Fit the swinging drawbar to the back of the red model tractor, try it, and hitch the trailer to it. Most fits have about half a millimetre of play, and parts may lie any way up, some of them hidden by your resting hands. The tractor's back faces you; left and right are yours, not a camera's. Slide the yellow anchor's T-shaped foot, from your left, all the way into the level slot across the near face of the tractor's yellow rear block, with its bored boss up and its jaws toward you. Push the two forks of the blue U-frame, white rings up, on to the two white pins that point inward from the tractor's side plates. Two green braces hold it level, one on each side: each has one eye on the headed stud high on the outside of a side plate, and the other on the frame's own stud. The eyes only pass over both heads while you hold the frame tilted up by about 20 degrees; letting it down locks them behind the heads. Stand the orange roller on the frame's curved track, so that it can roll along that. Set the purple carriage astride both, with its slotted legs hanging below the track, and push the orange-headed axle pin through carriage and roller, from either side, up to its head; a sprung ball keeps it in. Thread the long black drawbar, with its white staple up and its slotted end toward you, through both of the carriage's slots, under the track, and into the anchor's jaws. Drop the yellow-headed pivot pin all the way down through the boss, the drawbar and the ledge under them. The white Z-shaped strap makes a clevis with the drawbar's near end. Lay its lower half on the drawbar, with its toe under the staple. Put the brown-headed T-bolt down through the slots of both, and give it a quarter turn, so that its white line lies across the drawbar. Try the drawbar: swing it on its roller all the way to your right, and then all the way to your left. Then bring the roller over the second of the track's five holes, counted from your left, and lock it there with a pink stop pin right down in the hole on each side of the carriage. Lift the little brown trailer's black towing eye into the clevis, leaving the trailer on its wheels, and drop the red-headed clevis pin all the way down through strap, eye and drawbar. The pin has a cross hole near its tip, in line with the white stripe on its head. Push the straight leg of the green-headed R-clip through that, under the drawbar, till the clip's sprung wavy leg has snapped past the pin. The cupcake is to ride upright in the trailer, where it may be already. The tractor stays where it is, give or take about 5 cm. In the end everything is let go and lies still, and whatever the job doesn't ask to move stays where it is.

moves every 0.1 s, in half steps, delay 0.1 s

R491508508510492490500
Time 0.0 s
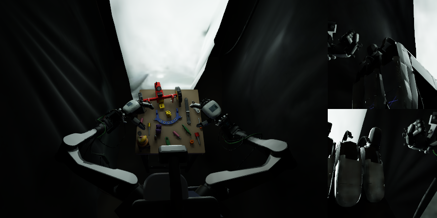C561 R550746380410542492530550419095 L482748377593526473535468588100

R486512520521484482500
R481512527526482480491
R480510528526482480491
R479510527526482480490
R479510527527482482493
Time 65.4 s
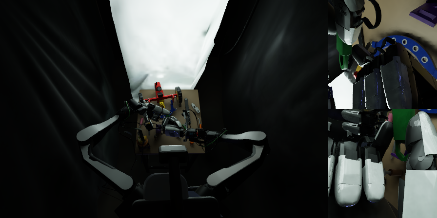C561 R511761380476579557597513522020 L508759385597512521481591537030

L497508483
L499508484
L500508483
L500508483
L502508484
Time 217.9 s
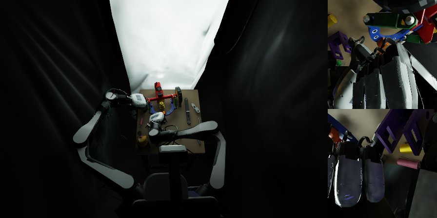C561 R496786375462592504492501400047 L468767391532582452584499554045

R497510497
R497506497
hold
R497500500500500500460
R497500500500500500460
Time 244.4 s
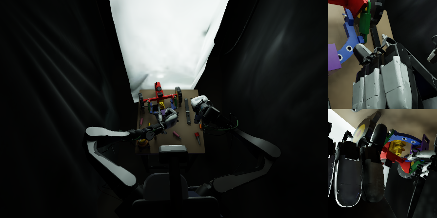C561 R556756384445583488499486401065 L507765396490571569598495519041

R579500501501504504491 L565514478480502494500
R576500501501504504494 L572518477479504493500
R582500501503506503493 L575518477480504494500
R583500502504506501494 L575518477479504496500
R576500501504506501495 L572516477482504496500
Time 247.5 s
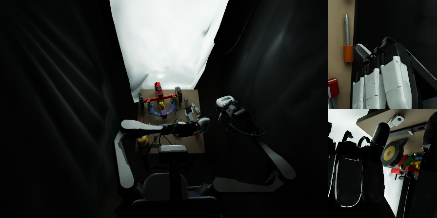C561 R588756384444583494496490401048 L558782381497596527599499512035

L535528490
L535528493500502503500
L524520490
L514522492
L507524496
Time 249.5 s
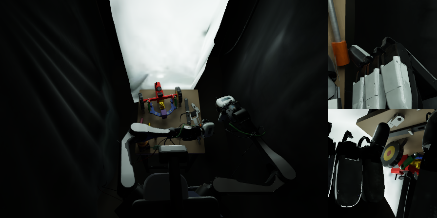C561 R588756384444583494496490401048 L566791381498596528600499510014

L496508496
L496508496
L496508496
L496508496
L496506496
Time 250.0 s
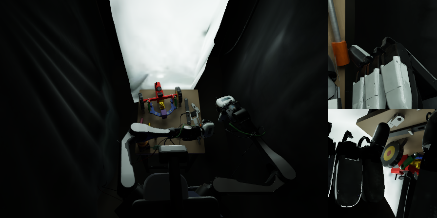C561 R588756384444583494496490401048 L566791380498596529600499509014

L496506496
L496508496
L497506497
L497506497
L497506497
L497506497
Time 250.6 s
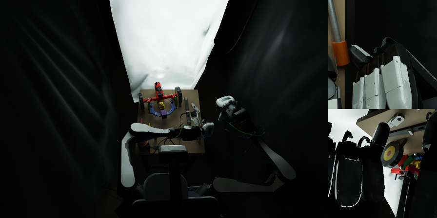C561 R588756384444583494496490401048 L566791380498596529600499509014

L497506497
L497506497
L497506497
L493476499
L487446501499496501490
L493448504
L477442514507502501490
L456436518510504504490
L449438519510502504490
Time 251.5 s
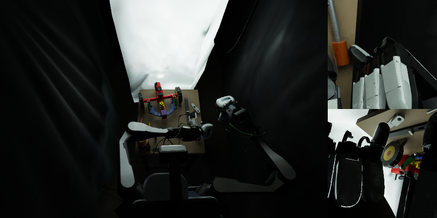C561 R588756384444583494496490401048 L559789375493598521599505511014

L443442522511502503490
L438446519510502504490
L431446518508500506490
L457452522511500503490
R477502497499492499505 L457452522513500502490
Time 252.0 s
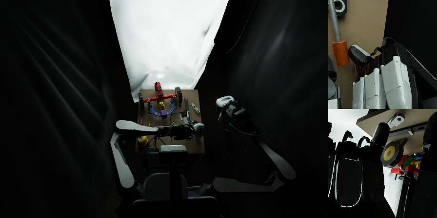C561 R588756384444583494496490401048 L543785374486597520599512512014

R453506495494484497505 L447450518511502503490
R435508494493478496500 L436448512510502504490
R451504495496484499500 L459454521510500502490
R455502497496486499509 L453454524511498503490
R455504497496486496509 L446452519511500503490
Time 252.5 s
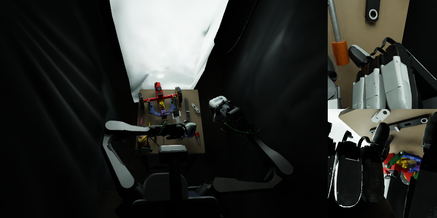C561 R578758383448584483508486401048 L530782374479596519597519514014

R449506497494482494507 L438450514510500504490
R460504500497486497506 L457456519511500503490
R459504498497488497511 L455458522511498503490
R459504495497488497511 L455458519511500503490
R459504495496486496509 L455458514510500502490
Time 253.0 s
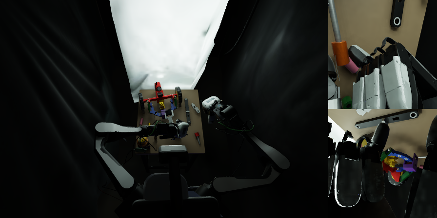C561 R570759382453585476517482403055 L517779372473595518596524514014

R460504497497486497507 L460458519510498502490
R473502498499492499505 L476462521511500500490
R476502498497492497511 L490472524511500497490
R476502498497492497511 L498482521511502497490
R475502500497492497509 L501486521511502497490
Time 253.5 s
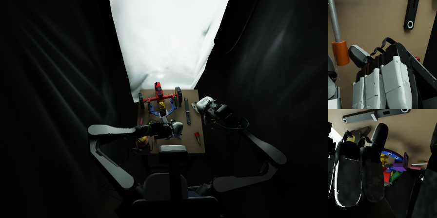C561 R564760381457585470525479405062 L509777372470594518595527517014

R477502500499492499507 L504486518510504496490
R480502500499492499505 L508484520510504496490
R483502500499494499505 L507482521510502496490
R482502501499496499500 L507484521510504496490
R484502501499496499500 L507484521511504497490
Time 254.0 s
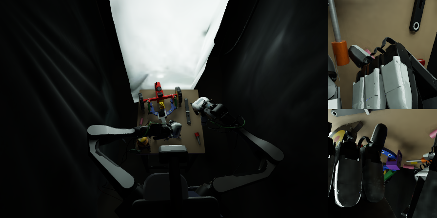C561 R559760381460585467530478407064 L507780372470594517595527517014

R490500501 L510480521511502497490
L513476521510504496490
L514474520510506496490
L513474521510504496490
L514472523513504496490
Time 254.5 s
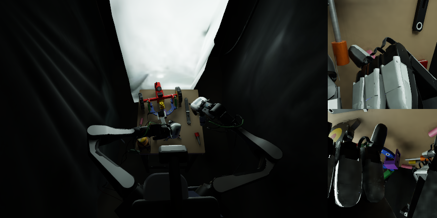C561 R558760381461585466531477408065 L507780372470594518595527517014

L511478517509502497490
L507488507
L503494503
hold
hold
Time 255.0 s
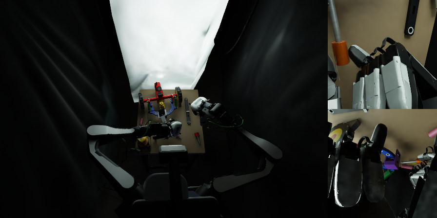C561 R558760381461585466531477408065 L508777374471593522595526516014

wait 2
L501496501499506499490
L504492501497512497490
L501492504494512497490
L496492507496512499490
L493496507
L491498506
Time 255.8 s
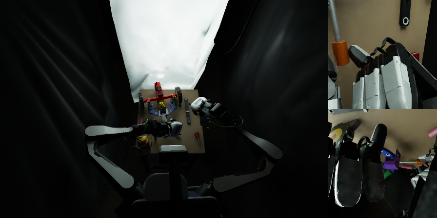C561 R558760381461585466531477408065 L509776374475594523597525505014

L496500504
hold
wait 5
L494504503497500500490
L491508506
L489508508
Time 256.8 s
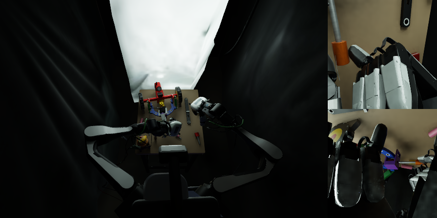C561 R558760381461585466531477408065 L508776375475594522597525505014

L493504510
L499502507
L500500508
L498500510
L499500507
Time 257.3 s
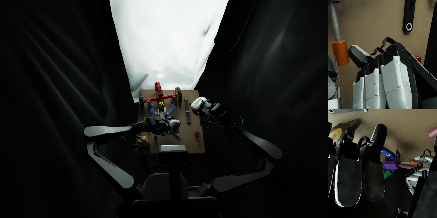C561 R558760381461585466531477408065 L507777378474594521597525506014

L500500503
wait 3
L500500503
L499500507497502500490
L498500510
L498500510
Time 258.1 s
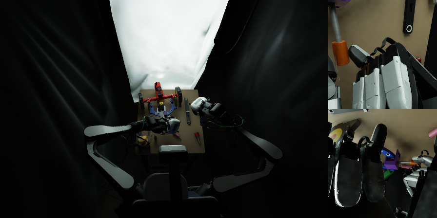C561 R558760381461585466531477408065 L507776379475595520597524505014

L498502510
L497502511
L497502508
L497502506
hold
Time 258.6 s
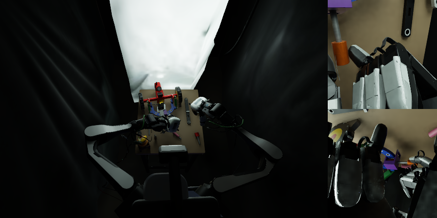C561 R558760381461585466531477408065 L507776381475595521597524506014

hold
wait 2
L497502503
L499502507
L497500511
L496500513
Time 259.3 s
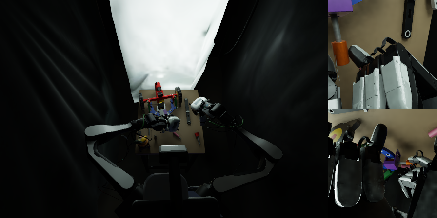C561 R558760381461585466531477408065 L507776382475594521597524505014

L496502513
L497502511
L497502511
L497502511
L497502506
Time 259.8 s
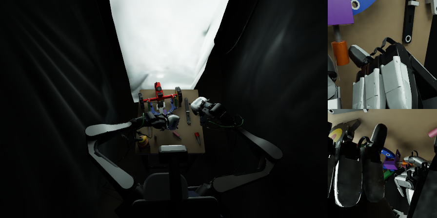C561 R558760381461585466531477408065 L506776385475594521597524505014

L497500503
hold
hold
L497496500494494500490
L496492499489488497490
L497494500492492500490
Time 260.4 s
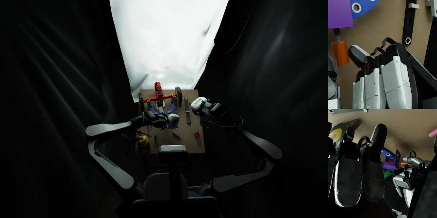C561 R558760381461585466531477408065 L505776385475595517597524508014

L501496501
L504500501
L504504501
L501504501501500499490
L499502501
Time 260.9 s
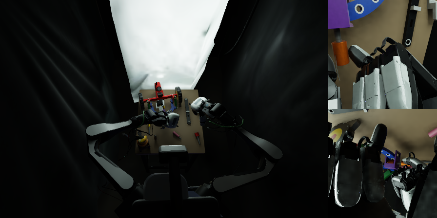C561 R558760381461585466531477408065 L505776385474595515597525509014

L497502497
L497502494
L499500496
L500498494
L503498497
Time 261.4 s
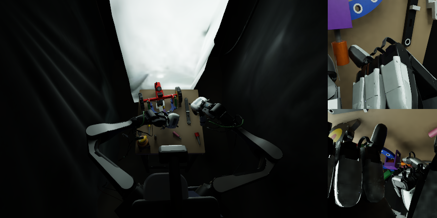C561 R558760381461585466531477408065 L506776385474595516597524509014

L504498501
L504500501
hold
hold
hold
